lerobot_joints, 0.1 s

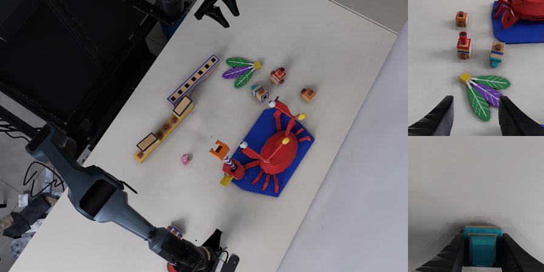R joints -1 147 -120 7 50 -12, 574 -321 19, 34 4 -94, 11 -99 -1, 30. L joints -4 38 -26 -8 31 9, 232 279 204, 77 -7 -63, -10 -99 -1, 43. Camera 453 -195 964, -12 18 -98, 84 55 0
{"right_j1.pos": -0.6, "right_j2.pos": 146.7, "right_j3.pos": -120.2, "right_j4.pos": 6.7, "right_j5.pos": 49.6, "right_j6.pos": -11.9, "right_grip.pos": 31, "left_j1.pos": -4.1, "left_j2.pos": 37.8, "left_j3.pos": -25.8, "left_j4.pos": -8.0, "left_j5.pos": 30.9, "left_j6.pos": 8.8, "left_grip.pos": 43}

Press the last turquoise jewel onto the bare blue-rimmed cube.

{"right_j1.pos": -0.5, "right_j2.pos": 146.1, "right_j3.pos": -120.7, "right_j4.pos": 6.4, "right_j5.pos": 51.0, "right_j6.pos": -11.4, "right_grip.pos": 0, "left_j1.pos": -4.1, "left_j2.pos": 37.8, "left_j3.pos": -25.8, "left_j4.pos": -8.0, "left_j5.pos": 30.9, "left_j6.pos": 8.8, "left_grip.pos": 44}
